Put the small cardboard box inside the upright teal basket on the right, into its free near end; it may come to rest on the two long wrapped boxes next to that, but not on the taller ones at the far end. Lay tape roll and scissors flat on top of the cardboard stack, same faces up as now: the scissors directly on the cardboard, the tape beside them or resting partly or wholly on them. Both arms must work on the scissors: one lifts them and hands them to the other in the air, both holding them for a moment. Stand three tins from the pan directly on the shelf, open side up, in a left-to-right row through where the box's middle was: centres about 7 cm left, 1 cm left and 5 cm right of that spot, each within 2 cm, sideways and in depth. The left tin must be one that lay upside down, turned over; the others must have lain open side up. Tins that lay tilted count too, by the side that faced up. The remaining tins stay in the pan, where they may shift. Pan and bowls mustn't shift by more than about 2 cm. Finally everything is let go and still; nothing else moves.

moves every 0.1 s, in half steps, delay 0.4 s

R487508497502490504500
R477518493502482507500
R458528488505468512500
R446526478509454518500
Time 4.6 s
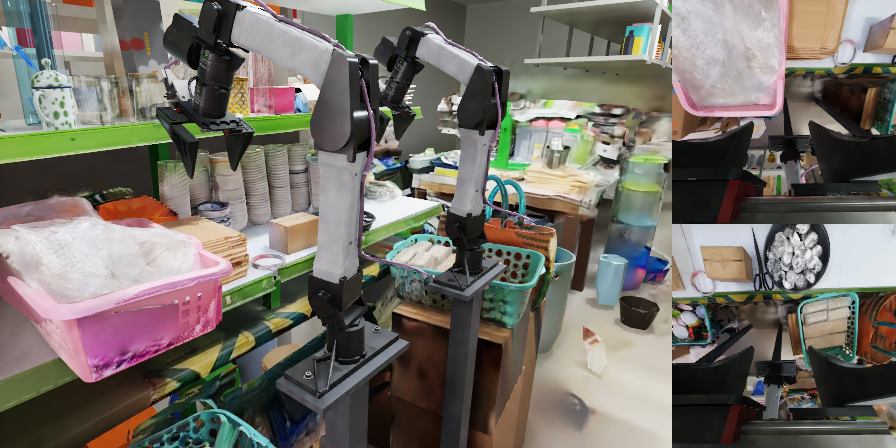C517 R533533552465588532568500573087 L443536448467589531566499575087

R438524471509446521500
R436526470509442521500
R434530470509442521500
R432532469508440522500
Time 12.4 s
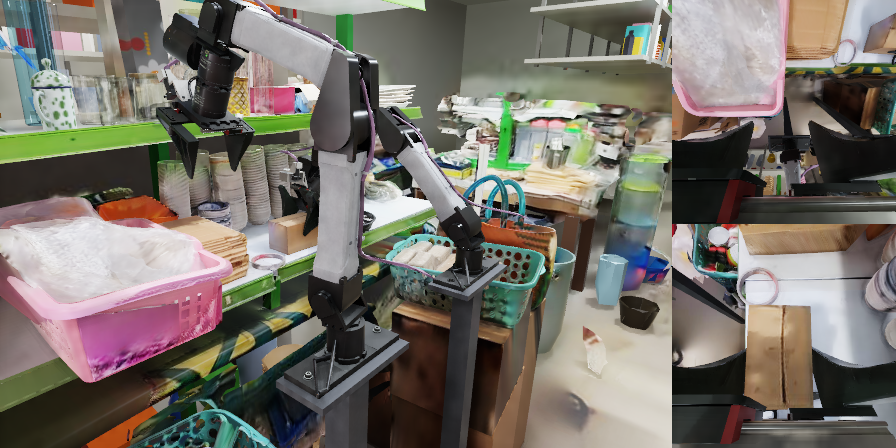C517 R469595547442556441427497569087 L443536448467589531566499575087

R505500510
R505500510
R505500510
R505500510
R504500508
R503500505
R503500503
R503500503
R505500504
R505500504
R503500503
R503500503
R503500503
R505500504
R505500504
R503500503
R503500503
R503500503
R503500503
R503500503
R503500503
R503500503
R503500503500500500460
R503500503500500500460
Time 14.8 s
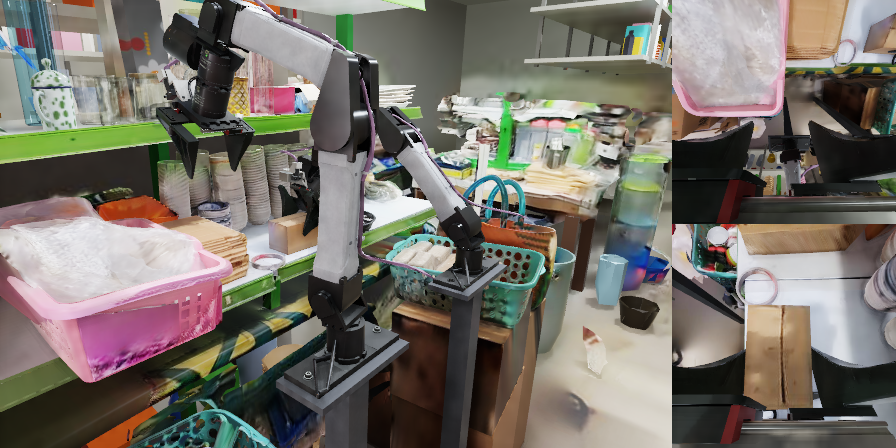C517 R469595548442556441428497569087 L443536448467589531566499575087

R503500503500500500460
R503500503500500500460
R503500503500500500460
R508482499503500503490
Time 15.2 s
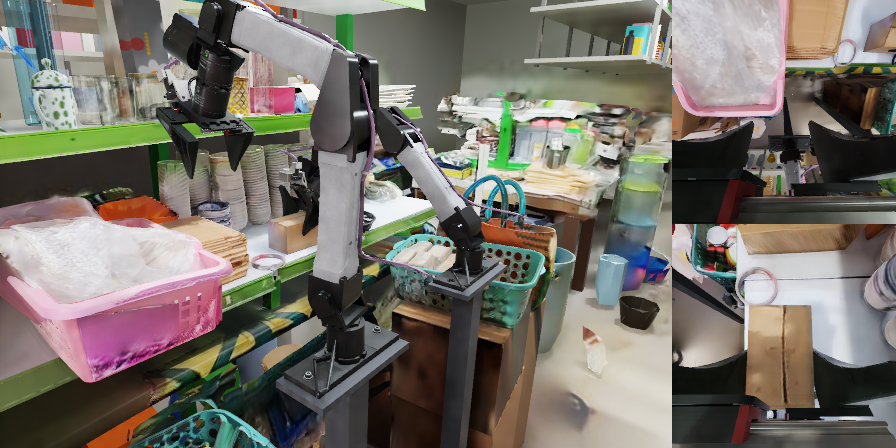C517 R469595548442556442428497569082 L443536448467589531566499575087

R514464496506500508490
R531436492509506511490
R540408490512510513490
R556408493509520511490
R569424496504528508490
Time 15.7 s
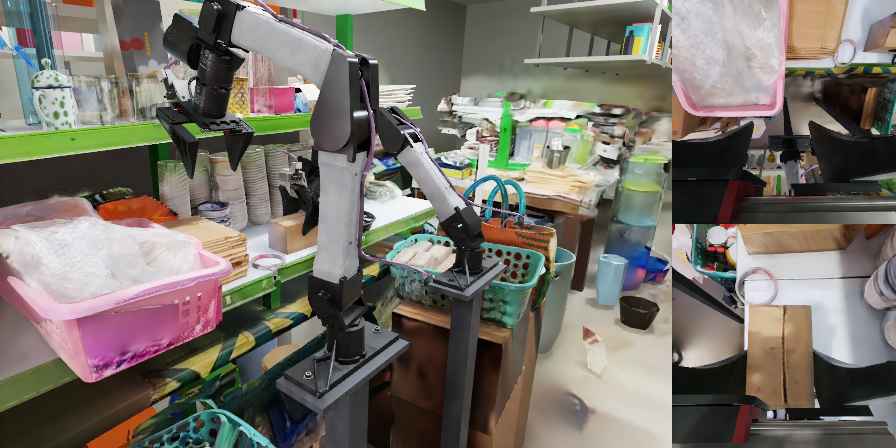C517 R469595548442556442428497569082 L443536448467589531566499575087

R583454492496534499490
R560476491493526496490
R559478489491526495490
R564476489493528499490
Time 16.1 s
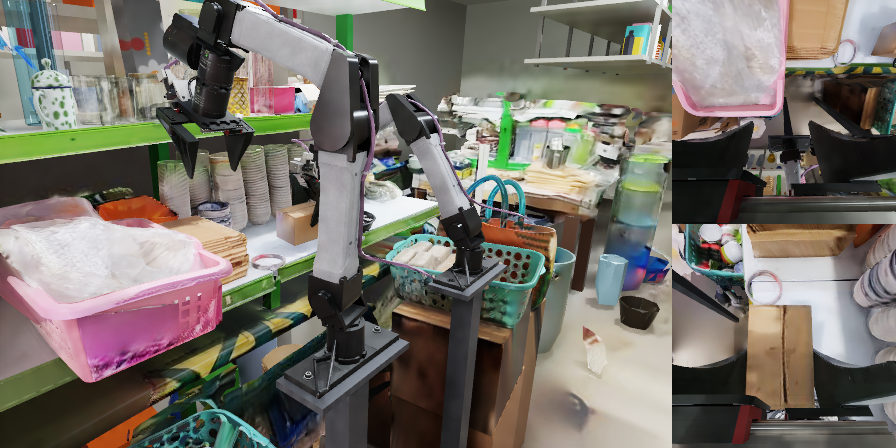C517 R476586547436557450432488573082 L443536448467589531566499575087

R580470489493532499490
R582466493493536499490
R580470495492538501490
R571478497492536501490
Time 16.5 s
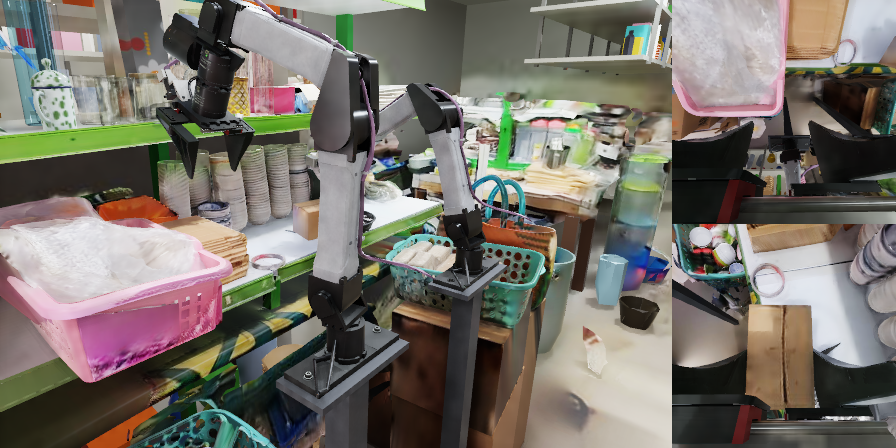C517 R488584546430559459444491582082 L443536448467589531566499575087

R574482500492536501490
R577484502494538500490
R563486503496534502490
R563488506497536503490
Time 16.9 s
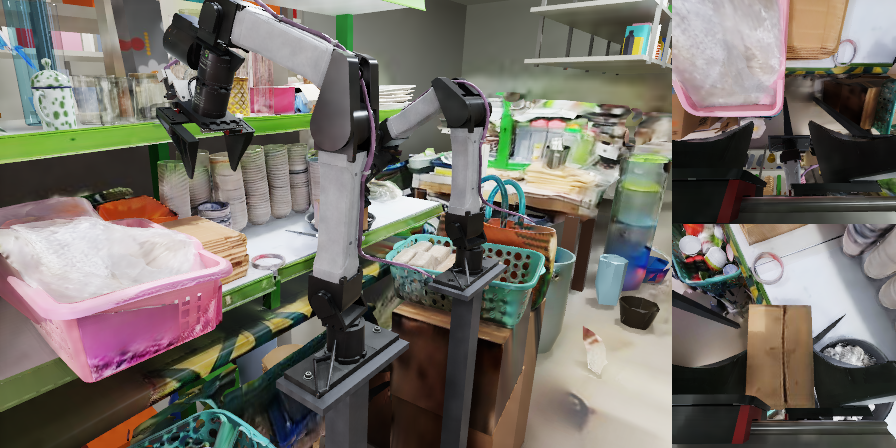C517 R502581546424559472461493592082 L443536448467589531566499575087

R568492510496540502490
R557494507494532500490
R558494512497534503490
R564498515497540503490
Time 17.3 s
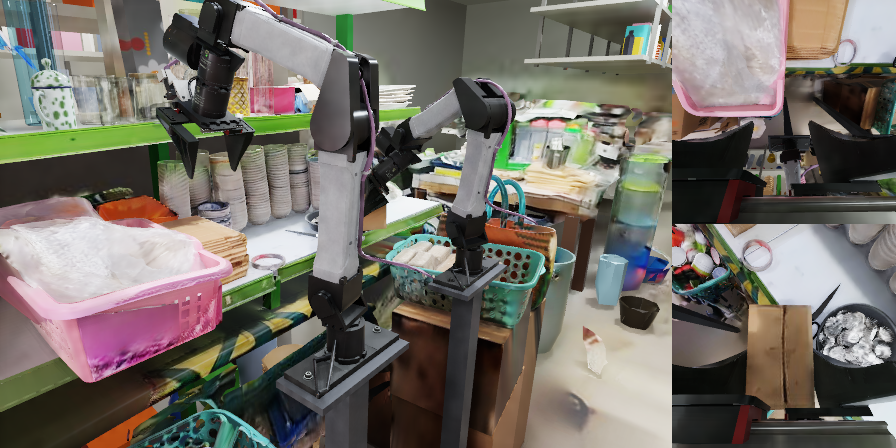C517 R515580547420559487480494598082 L443536448467589531566499575087

R552498510497532503490
R551496514497534503490
R561500518497538503490
R549500513497530503490
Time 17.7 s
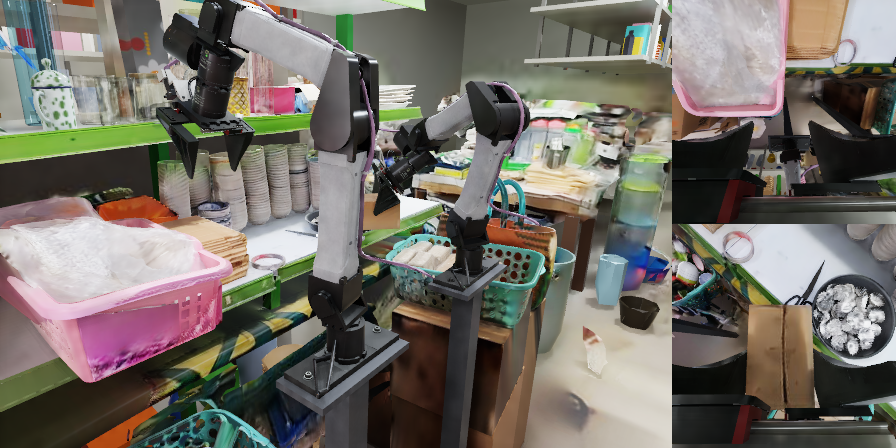C517 R526580549419559503500495600082 L443536448467589531566499575087

R552498516500532503490
R560500516499538504490
R548500512500530503490
R550498516500532503490
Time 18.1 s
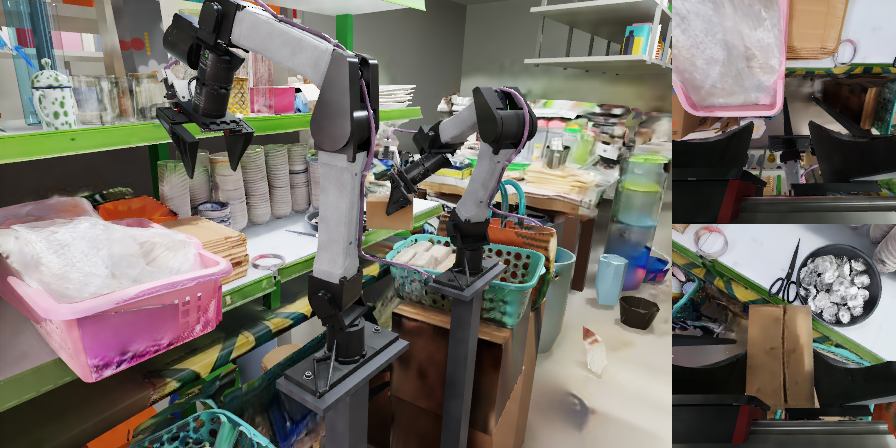C517 R536580552422559519521496598082 L443536448467589531566499575087

R560500519500536503490
R548500514500530503490
R552500516500532503490
R563502519500538503490
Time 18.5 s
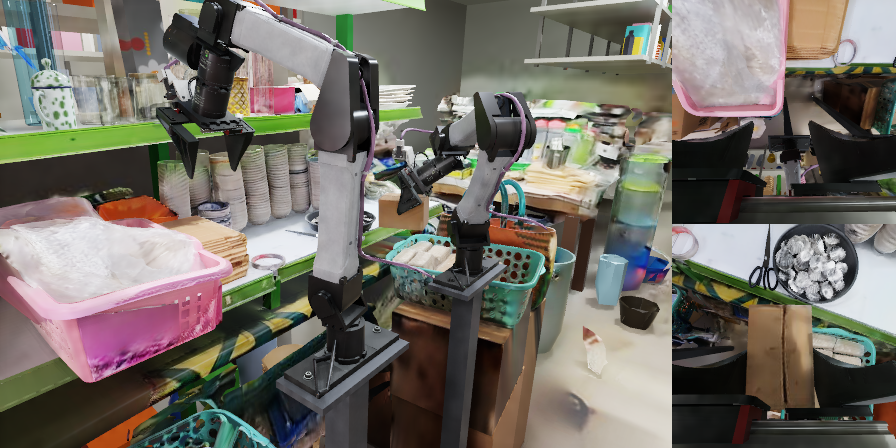C517 R546581555427559534539495592082 L443536448467589531566499575087

R550500516500530503490
R552500516500532503490
R561500518500538503490
R548500514500530503490
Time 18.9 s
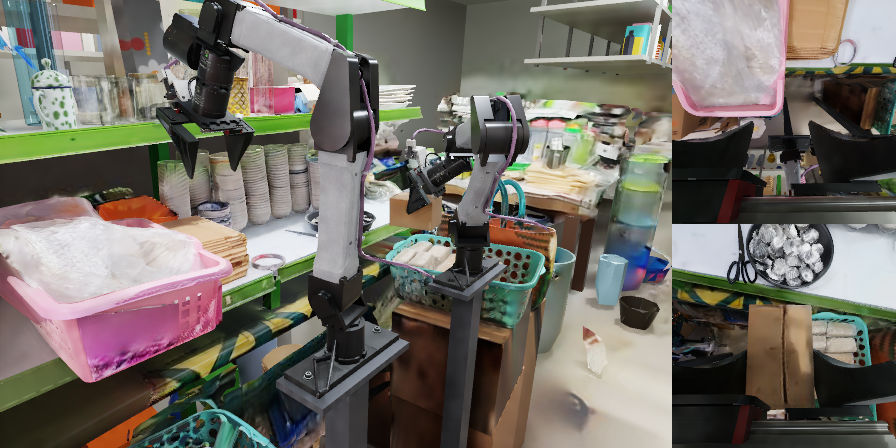C517 R556581558434559547555495583082 L443536448467589531566499575087

R552502516500534503490
R563504519500538503490
R552504513499532504490
R555506512497534503490
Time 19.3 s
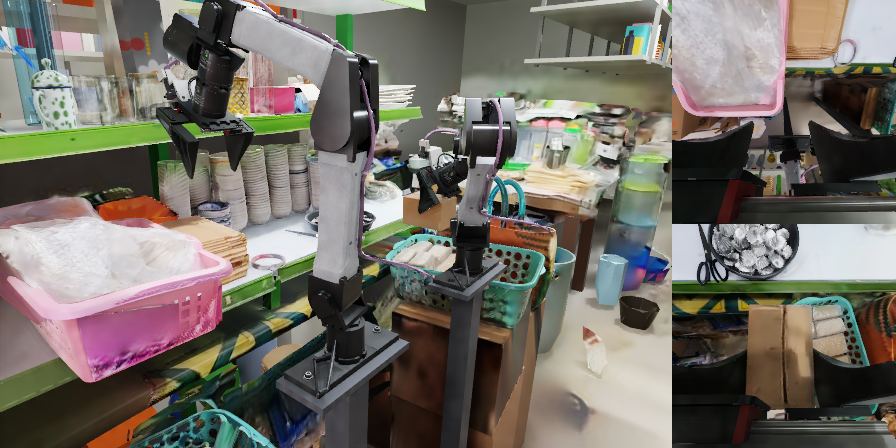C517 R566582561445559559571495571082 L443536448467589531566499575087

R564510517496538505490
R551510514496532505490
R556514514496536505490
R565512516497542503490
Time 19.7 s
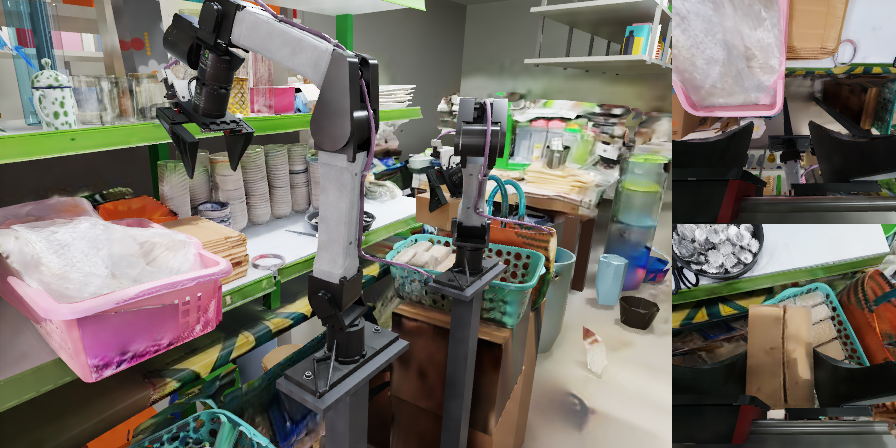C517 R575582564457558569582494556082 L443536448467589531566499575087

R552510513496534505490
R555518510495538506490
R565520513496542505490
R578528513497552503490
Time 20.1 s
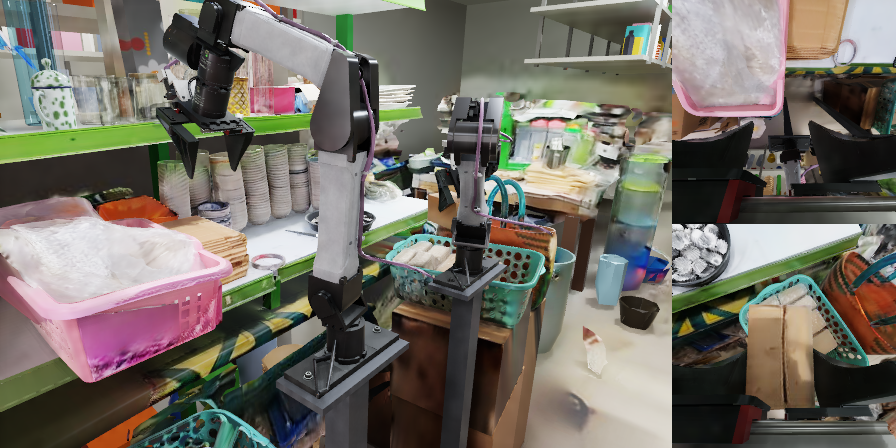C517 R585583567470558576591494540082 L443536448467589531566499575087

R579536509496556505490
R574548502496558505490
R574556500495558506490
R563570493493558505490
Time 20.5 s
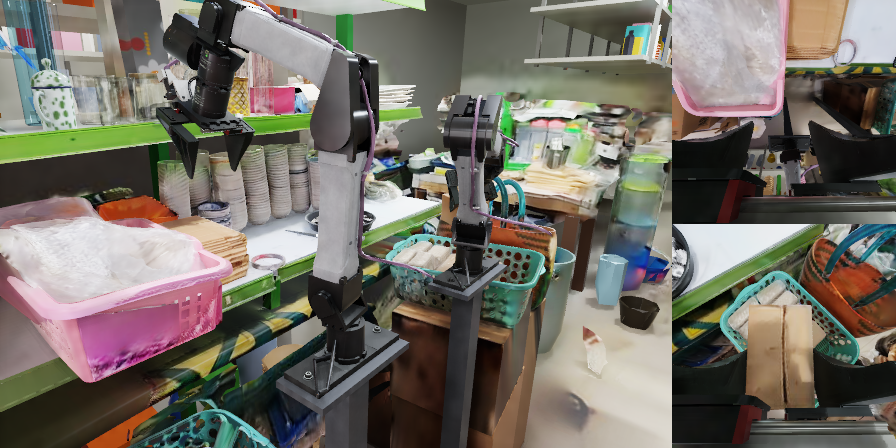C517 R595584570486557581598494521082 L443536448467589531566499575087

R557580488493558505490
R540566484495546503490
R532570480496542505490
R527572484499540502490
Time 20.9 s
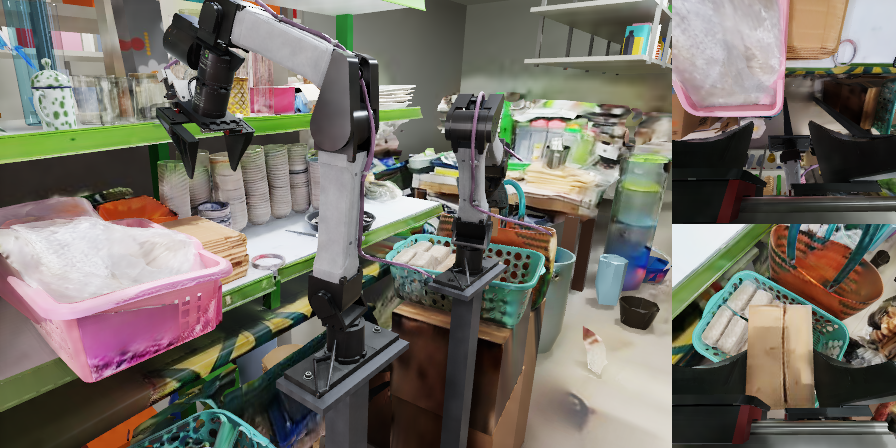C517 R607591572508556582600494495082 L443536448467589531566499575087

R521580481497540503490
R518588476493540505490
R519580477495538503490
R518570479496534502490
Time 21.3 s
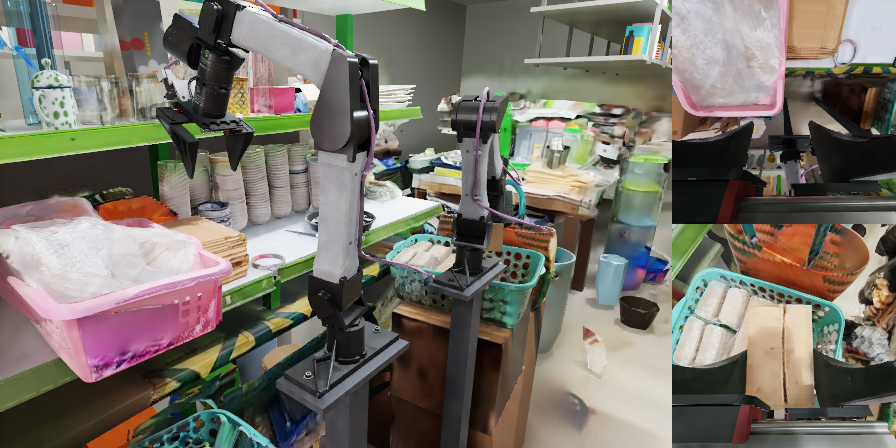C517 R614602571527556578596494472082 L443536448467589531566499575087

R511554481496528502490
R506544487496520502490
R504534493499512502490
R503532497500508500490
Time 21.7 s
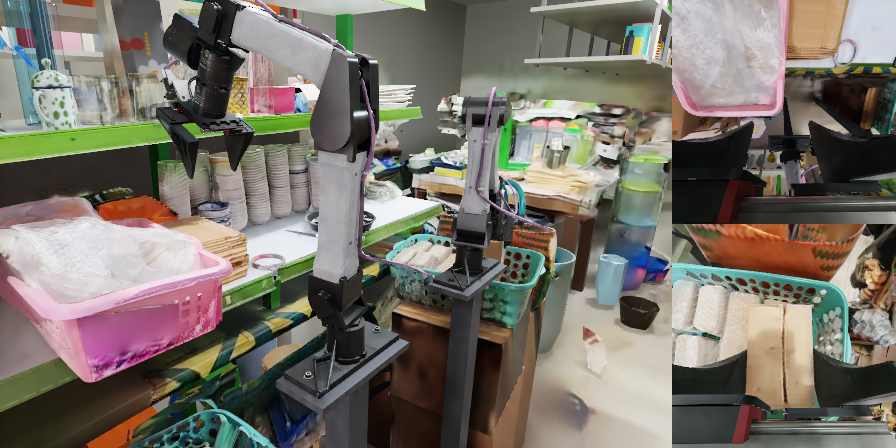C517 R617615569539557572590494456082 L443536448467589531566499575087

R500528497
R498524496
R498518499
R499512502
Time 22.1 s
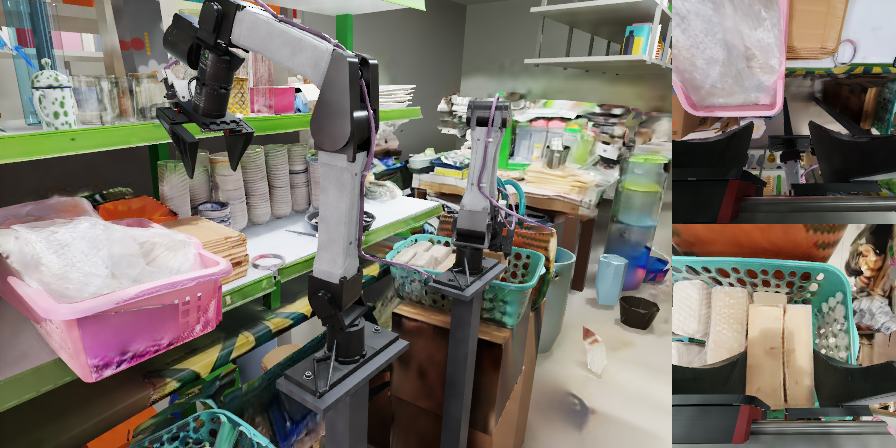C517 R619622568545558568586494449082 L443536448467589531566499575087

R500508506500500500490
R502504510
R501504508
R502504510
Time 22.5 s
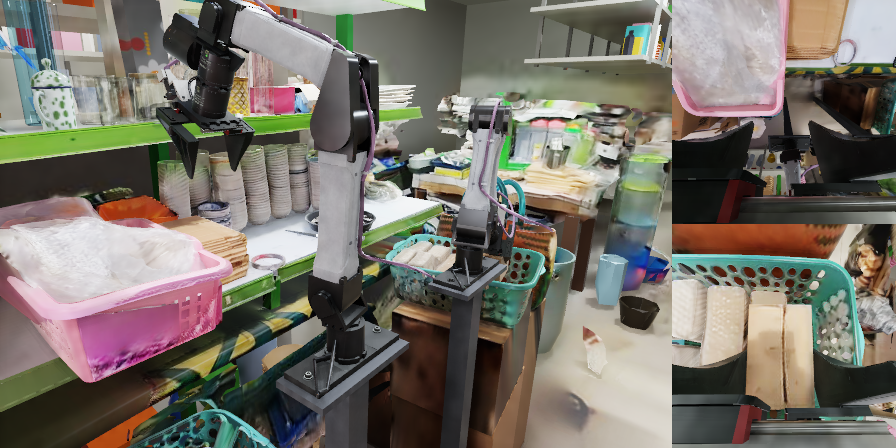C517 R619625568545557568585495448082 L443536448467589531566499575087

R502504510
R502504510
R501504508
R501504508
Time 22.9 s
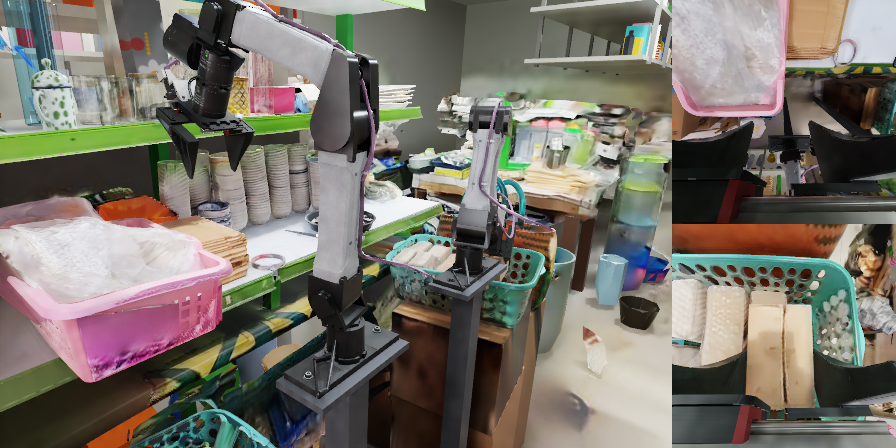C517 R619625568545557569585495448082 L443536448467589531566499575087

R499504507
R500504506
R500504506
R499504504
R499504504
R499504504
R499504504
R499504504
R499502504
R497502503
R497502503
R497502503
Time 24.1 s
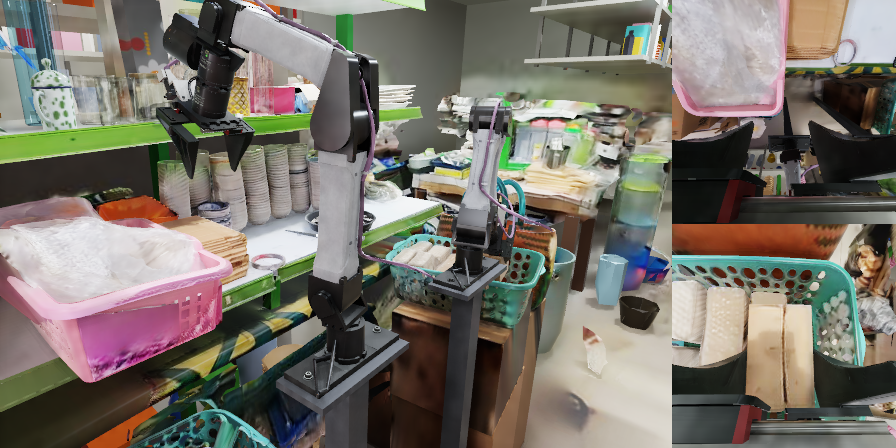C517 R619625569546557569585495448082 L443536448467589531566499575087

R499502502500500500514
R499502502500500500507
R499502502500500500506
hold
hold
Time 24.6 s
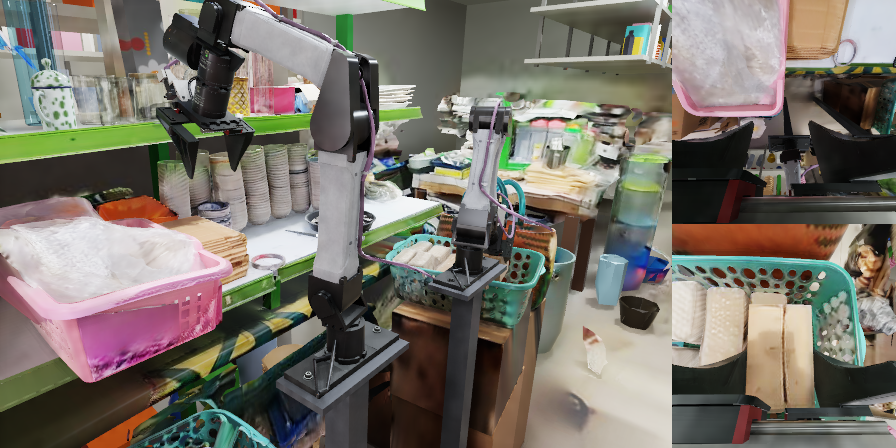C517 R620625569546557569585494448082 L443536448467589531566499575087

hold
R497478503
R496458505503500500500
R502418513507500498500
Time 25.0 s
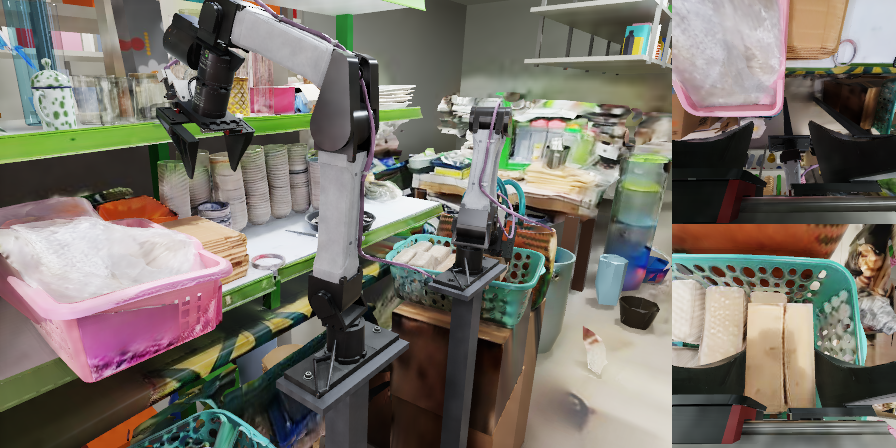C517 R620626569545557568585494448087 L443536448467589531566499575087

R509390523514500496500
R491378529515490494500
R473378532515478494500
R447400526514468496500
R432418524512462495500
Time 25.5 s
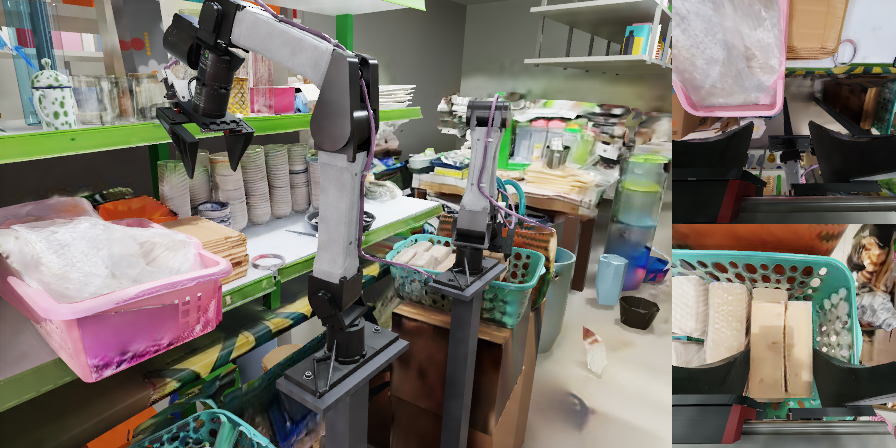C517 R618621568544561566586494449087 L443536448467589531566499575087

R434440520508462496500
R429446516507462498500
R426444513507460498500
R430444514508464499500
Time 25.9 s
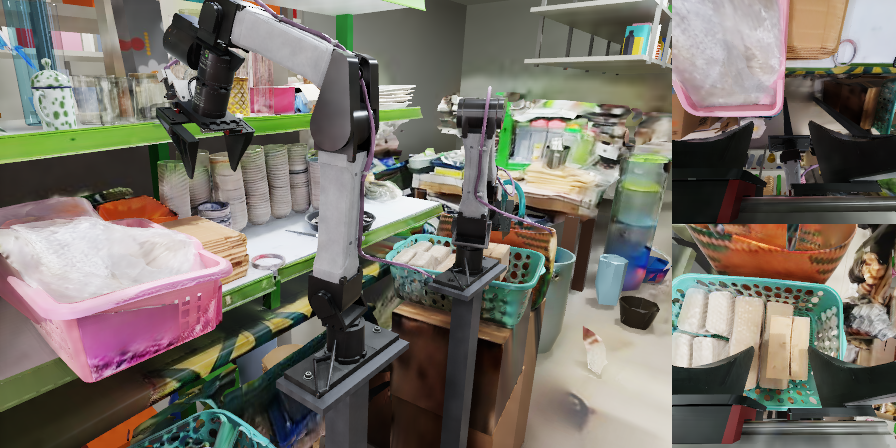C517 R613605570538558572590495456087 L443536448467589531566499575087

R429446513510464498500
R421450509508462499500
R421454504507464498500
R419456502508466499500
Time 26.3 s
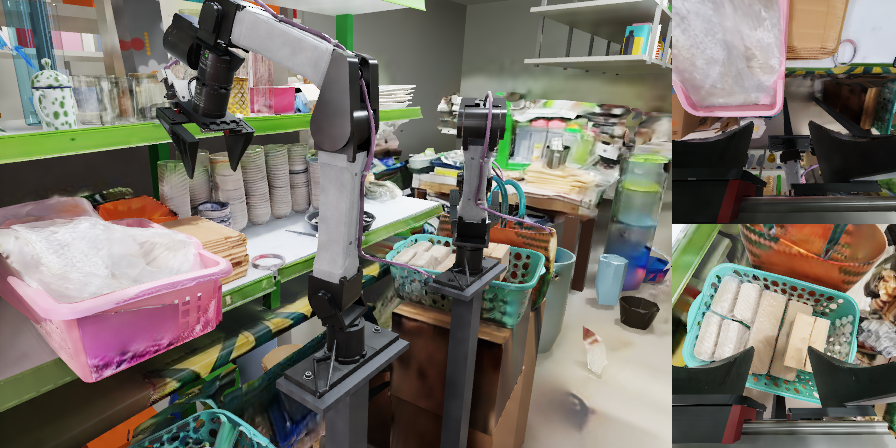C517 R601599570523559577596496474087 L443536448467589531566499575087

R418458498508466499500
R416462494507468501500
R443468499507478501500
R444470497507480501500
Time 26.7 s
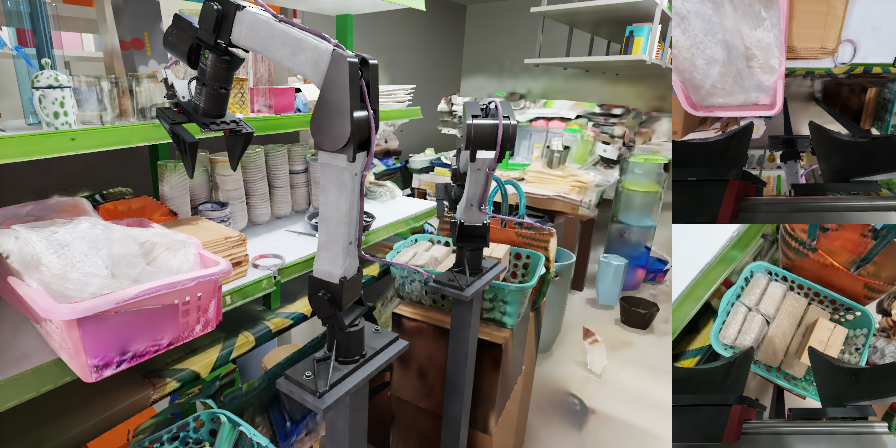C517 R589595570508559580600497492087 L443536448467589531566499575087

R434474491506480502500
R419472487506476502500
R448474493506486502500
R451476493504488501500
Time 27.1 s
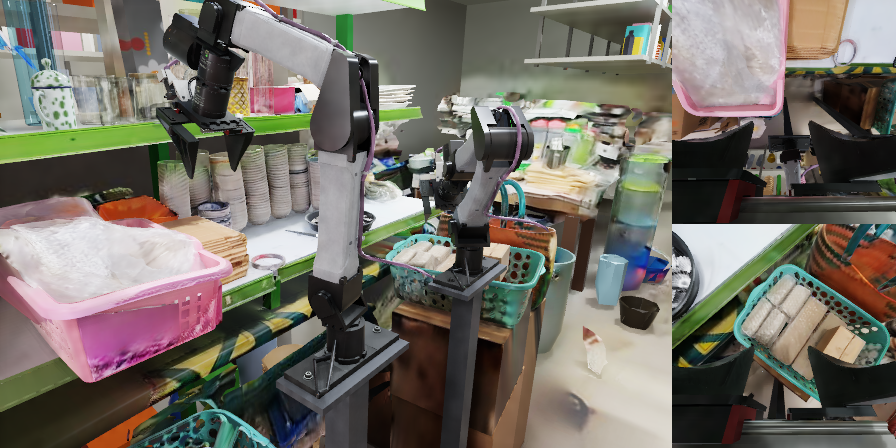C517 R576592568494558581600497509087 L443536448467589531566499575087

R441478489504484501500
R422478487503478503500
R450480494505488504500
R450482494503488503500
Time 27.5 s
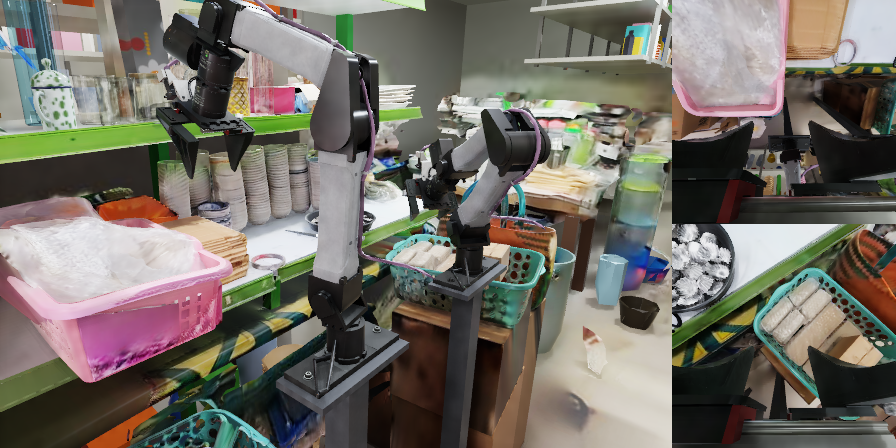C517 R564591566482559579597497524087 L443536448467589531566499575087

R440484491503486503500
R421480488503478503500
R446478496505488504500
R446478496505488504500
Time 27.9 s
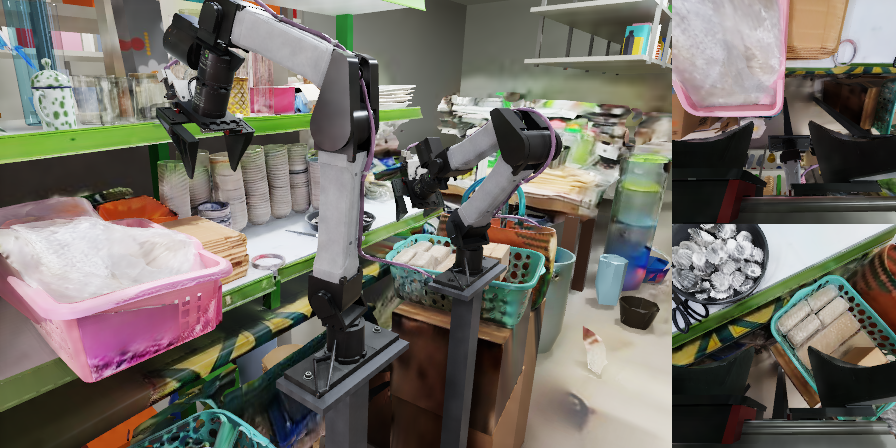C517 R553589563472559576593498536087 L443536448467589531566499575087

R437478494505484504500
R421478488505478504500
R444480495505486504500
R443480493503486505500
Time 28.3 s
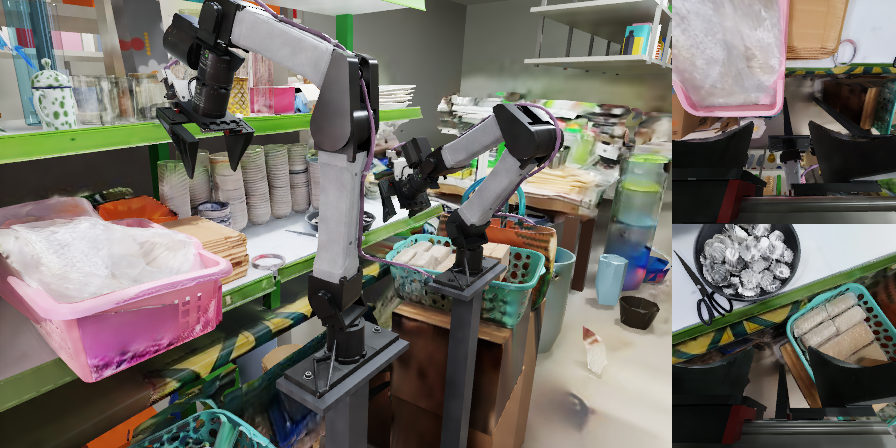C517 R542589560463560571588498547087 L443536448467589531566499575087

R434478491503482505500
R418476486503476505500
R441480492502484504500
R440484491502482504500
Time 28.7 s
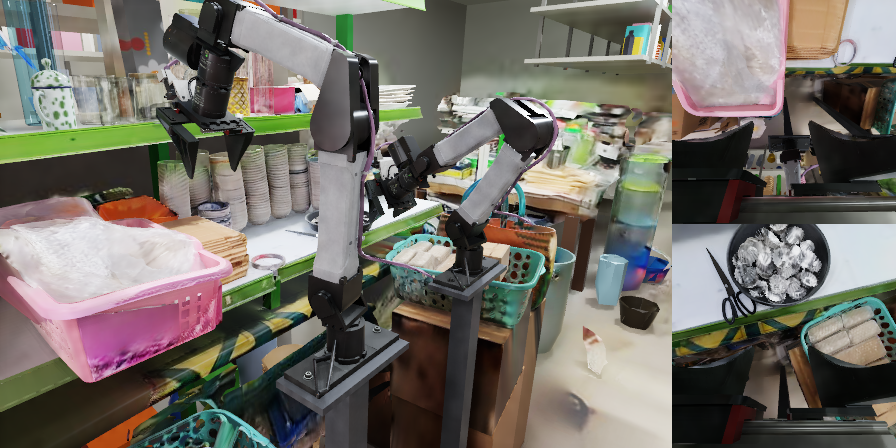C517 R531588557455559566582498557087 L443536448467589531566499575087

R428484489502476504500
R416484484500472506500
R414492490500470506500
R412502496503468505500
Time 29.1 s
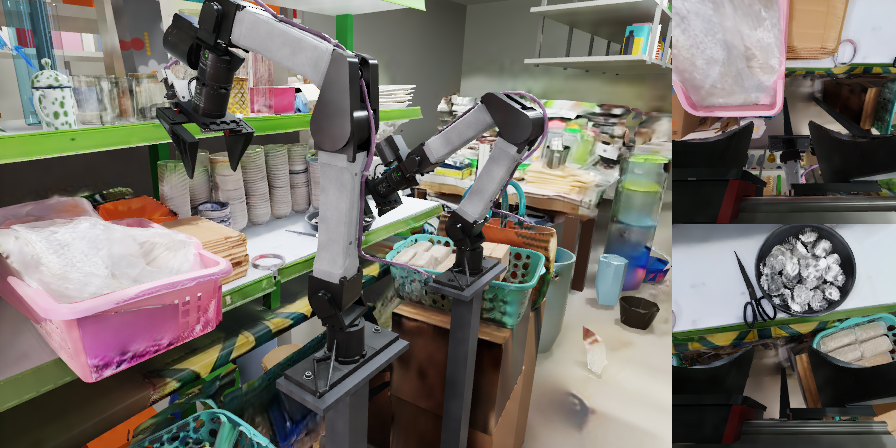C517 R521588555447559561575499566087 L443536448467589531566499575087

R432504497503472503500
R441512502502474501500
R444512510503478503500
R450510510503480503500
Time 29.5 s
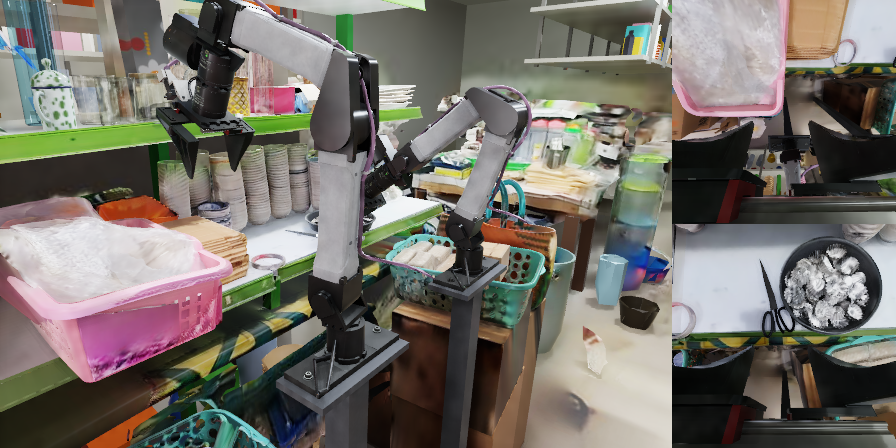C517 R508588554439558554566500575087 L443536448467589531566499575087

R459510508502482501500
R462506507502484504500
R465502510503486505500
R472504508503488503500
